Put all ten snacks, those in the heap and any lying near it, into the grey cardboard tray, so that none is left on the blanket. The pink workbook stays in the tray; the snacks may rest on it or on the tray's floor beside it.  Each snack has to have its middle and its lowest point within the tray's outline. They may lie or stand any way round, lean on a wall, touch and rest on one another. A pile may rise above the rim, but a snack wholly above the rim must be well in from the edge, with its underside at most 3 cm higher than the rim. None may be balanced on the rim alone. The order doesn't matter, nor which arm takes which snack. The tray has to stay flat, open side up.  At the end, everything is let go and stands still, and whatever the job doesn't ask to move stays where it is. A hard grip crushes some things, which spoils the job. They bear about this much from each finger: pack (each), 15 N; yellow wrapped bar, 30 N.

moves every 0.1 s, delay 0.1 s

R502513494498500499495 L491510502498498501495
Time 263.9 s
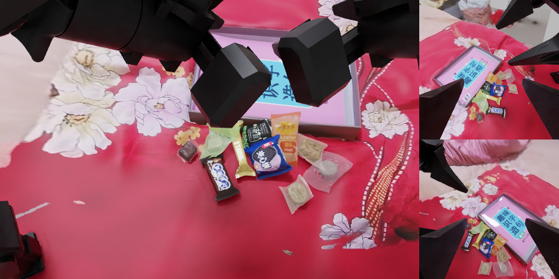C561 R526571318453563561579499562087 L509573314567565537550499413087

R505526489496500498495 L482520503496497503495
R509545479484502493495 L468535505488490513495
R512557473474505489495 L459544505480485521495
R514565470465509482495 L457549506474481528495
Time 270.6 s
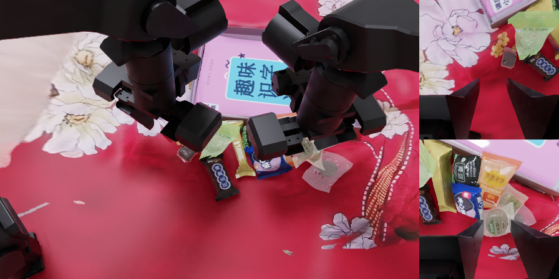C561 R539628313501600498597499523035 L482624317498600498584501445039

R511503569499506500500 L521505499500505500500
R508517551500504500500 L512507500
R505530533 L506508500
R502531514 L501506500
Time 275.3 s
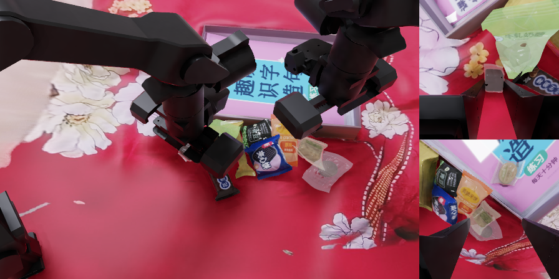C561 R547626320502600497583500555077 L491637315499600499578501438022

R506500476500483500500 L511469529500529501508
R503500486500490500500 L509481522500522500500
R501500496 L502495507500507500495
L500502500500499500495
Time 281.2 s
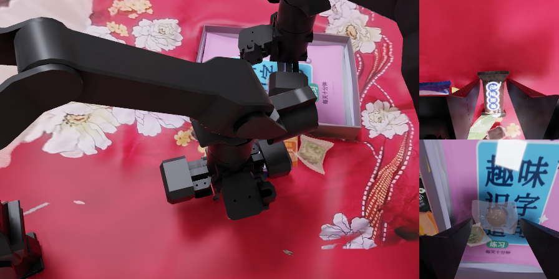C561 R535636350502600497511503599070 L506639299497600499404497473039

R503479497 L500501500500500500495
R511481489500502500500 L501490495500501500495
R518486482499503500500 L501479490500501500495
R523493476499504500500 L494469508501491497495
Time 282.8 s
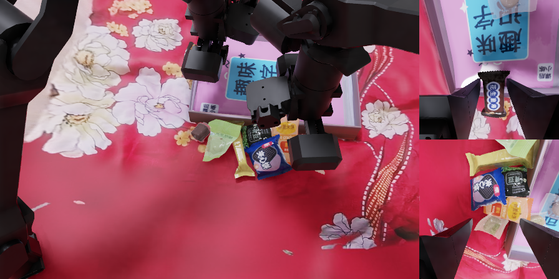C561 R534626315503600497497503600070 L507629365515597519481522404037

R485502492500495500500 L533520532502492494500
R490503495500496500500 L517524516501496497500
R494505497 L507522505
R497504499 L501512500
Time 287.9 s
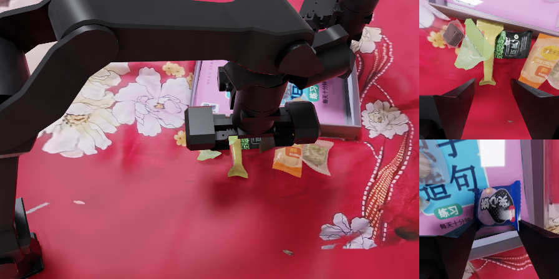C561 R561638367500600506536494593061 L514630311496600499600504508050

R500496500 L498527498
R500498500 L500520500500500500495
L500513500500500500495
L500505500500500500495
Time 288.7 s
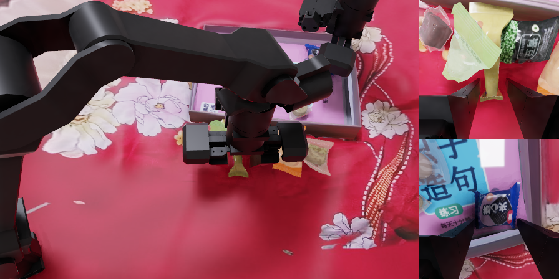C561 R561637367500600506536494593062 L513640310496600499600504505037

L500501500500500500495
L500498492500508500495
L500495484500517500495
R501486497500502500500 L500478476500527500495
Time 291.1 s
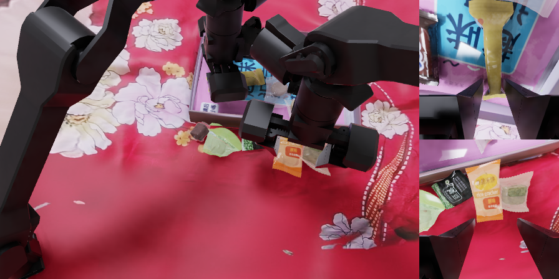C561 R535631308502600498595497467062 L505640354498600497515498401028

hold
R495505500501499500500 L500501500500500500514
R490512500500498500500 L500501500500500500513
R492518500 L500499500500500500507
R497520500 L500496500
R499515500500500500495 L500488500
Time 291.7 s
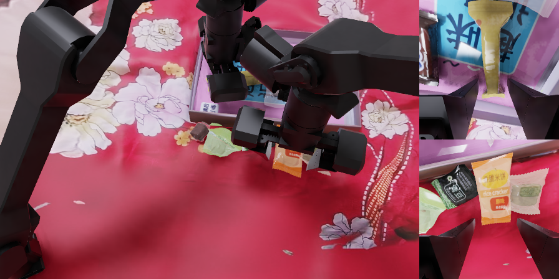C561 R533636308502600498595497470062 L505640354498600497515498401042

R500510500500500500495 L500480500
R500505500500500500495 L501474501
R500503500500500500495 L500473500
R500502500500500500495 L500484500
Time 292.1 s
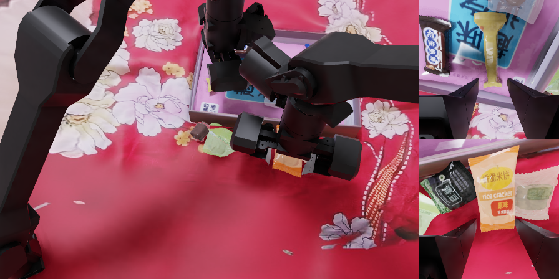C561 R533639308502600499595497469051 L505632354498600497515498401042

R500501500500500500496 L500495500
R501501499500500500495
hold
hold
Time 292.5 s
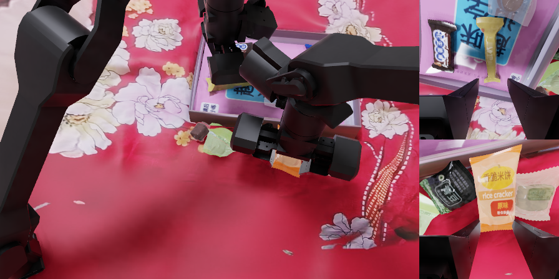C561 R533640308502600499595498469044 L505629354498600498515498401042

hold
hold
R499499500500500500495
R500498500500500500495
R498488497500498500500 L492495497500494500500
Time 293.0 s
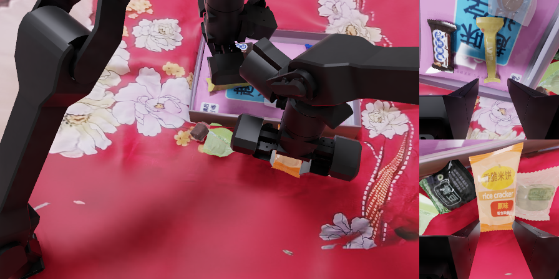C561 R533640308502600499595498469044 L505629354498600498515498401042

R496478494500496500508 L483490493500487501500
R498470513502499501500 L464493485499473501517
R504467533502503501500 L450496479500462500516
R509479555503506502500 L445500470500457500507
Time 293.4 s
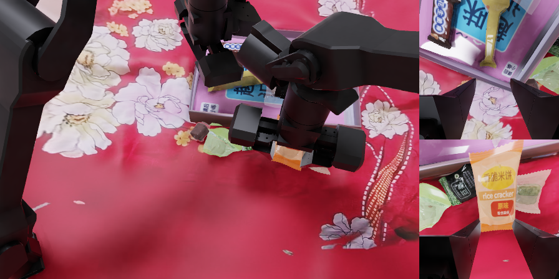C561 R532631310501600499596499471043 L495626349497600497539498408055

R512493565502506501500 L448499462500457500500
R512501570503504501500 L478500451500466500500
R511499571504503501500 L506500445500475500500
R510501569503501501500 L535499450500482500500
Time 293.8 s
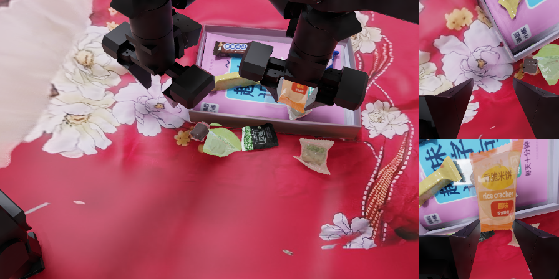C561 R536628336499600503593502464043 L481626333497600497580501440058

R511503569503501501500 L547499459500484500500
R509517550 L548502470500486500500
R505530533502500500500 L542505476500487500500
R501531514 L525511487500491500500
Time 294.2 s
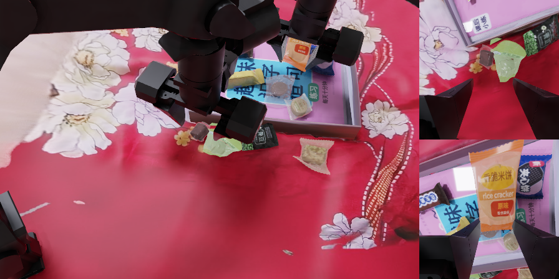C561 R540633359499600506593503463043 L498626318496600498591502459058

R501523505 L512515494500495500500
R500510500 L503511499
R500503500 L501504499
hold
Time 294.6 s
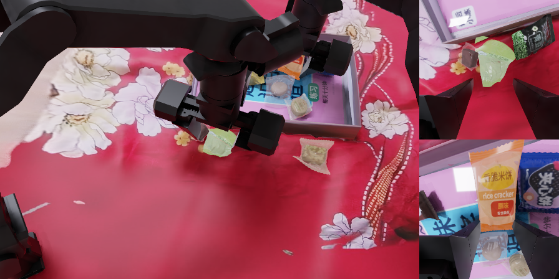C561 R540641361498600506593504464043 L503630316496600497593503464058

hold
hold
hold
R500501500500500501514 L502504500
R500502500500500501513 L503509499501501499500
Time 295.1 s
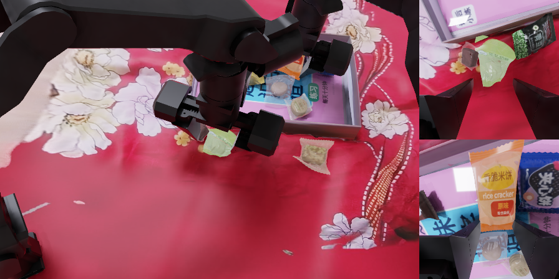C561 R540641361498600506593504464046 L503631315496600497593503464058

R500499500500500500507 L502512499
R500497500 L501513499
R500488501 L501512500
R500480500501500501500 L500513499
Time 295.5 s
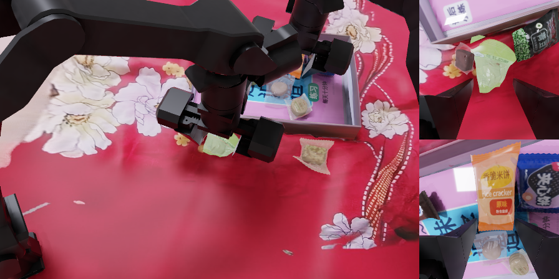C561 R540640362498600506593504463055 L503635315497600499593502464058

R500475500 L500510500500500500495
R499473500502500501500 L500507500500500500495
R500483500 L500504500500500500495
R500494500 L500504500500500500495
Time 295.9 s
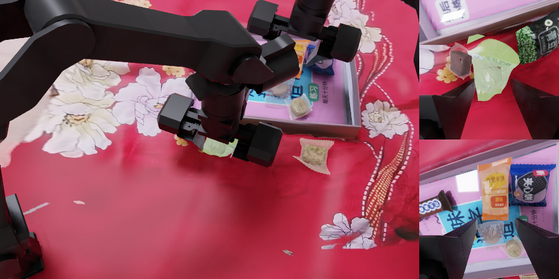C561 R540631362498600508593505464055 L503638315497600499593502464051

L500502500500500500495
L500501500500500500496
hold
hold
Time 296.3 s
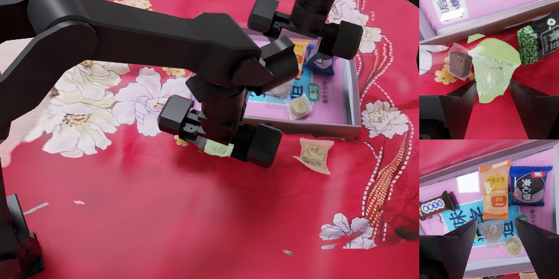C561 R540630362497600508593506464055 L503639315497600499593502464044

hold
hold
R507495496499501499500 L501493493500508500495
R513492491499503499500 L501485487501515499495
R528493479498506499514 L501471501502520497495
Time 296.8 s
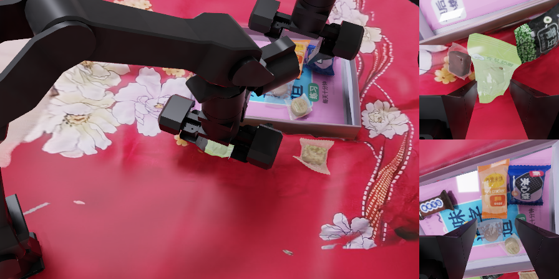C561 R541629361498600507593505463055 L504638314497600499591502458042

R538496470497509500514 L498462517502520497508
R539499459497510499506 L496473538505524496500
R535499452497509499500 L495490548507529496500
R517500445497503499500 L498500555508533497500
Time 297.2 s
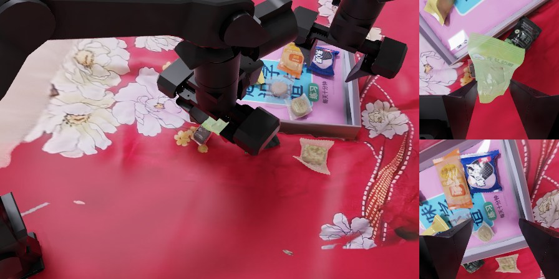C561 R555627347500600504588502452068 L503627322503600502574500432042

R502499441496498499500 L501499556509535498500
R482499444496492499500 L508499555510537499500
R473499450497489499500 L513500554511538500500
R471503460498488500500 L521500552512541501500
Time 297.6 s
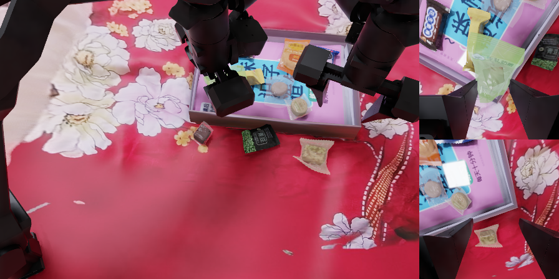C561 R554626325501600499590498456068 L504627344510599510533506406042

R475506468498489500500 L525500550513542502500
R485511482499493500500 L531500547514544504500
R493514492500497500500 L536500543514545504500
R499510498 L531510533513537504500
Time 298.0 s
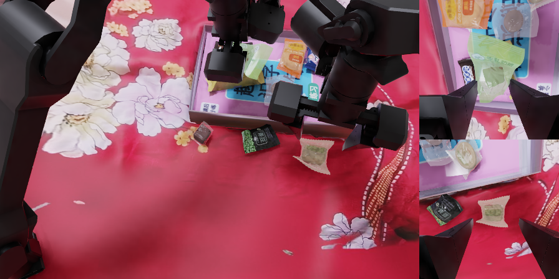C561 R546629314502600497595497468068 L515629364516597518474522406042

R500503500 L525521525511528503500
L513525513505514502500
L505520505501505501500
L500511500
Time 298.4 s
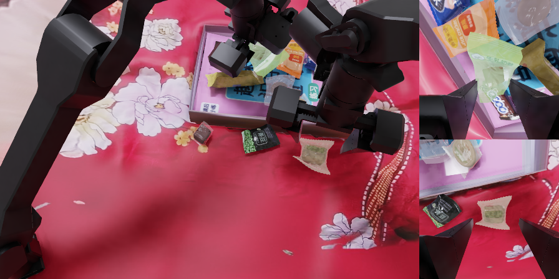C561 R546631314502600497595497468068 L522637372520595522443530423042

L500504500
hold
hold
hold
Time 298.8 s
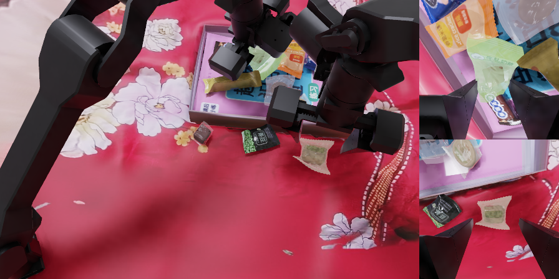C561 R546631314502600497595497468068 L522638372520596521444529423042

hold
hold
hold
R498507500500502500500 L500501500500500500514
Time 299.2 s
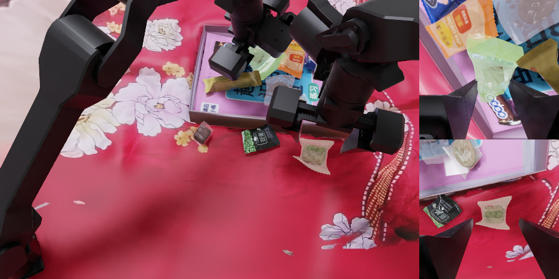C561 R546631314502600497595498468068 L522638372520596521444529423042

R498515499500504499500 L500502500500500500513
R499520499500503499500 L500500499500500500506
R500520500 L500497500
R500514500500500500495 L500491500
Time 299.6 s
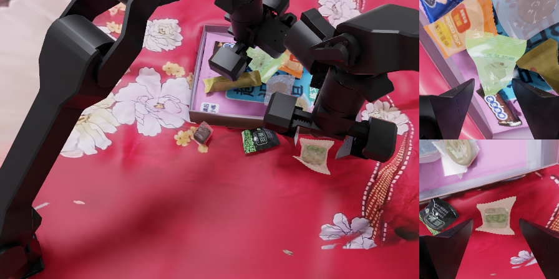C561 R545636314502600497594497465068 L522639372520596521444529423055

R500508500500500500495 L500484500501500498500
R500505500500500500495 L500480500502500498500
R500504499500500500495 L500480500503500498500
R500502499500500500495 L501487500
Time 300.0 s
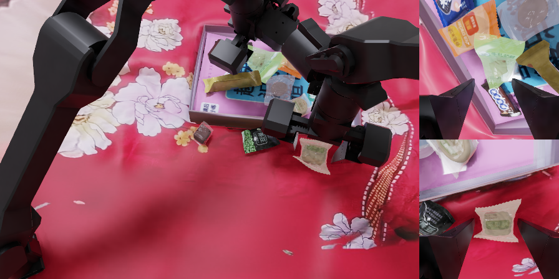C561 R545640314502600498594497465057 L522633372522595523444531423055

R501501500500500500496 L501495500
R500500500500500500495
hold
hold
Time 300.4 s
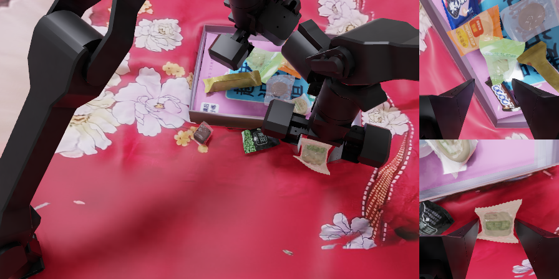C561 R545640314502600498594497465051 L523630372523594524444533424055

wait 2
R500500500500500500495 L494496495497493499500
R500499500500500501495 L486491490494486498500
R501487501500501501495 L474493479488472497495
R501475501500501500508 L463497472485462496495
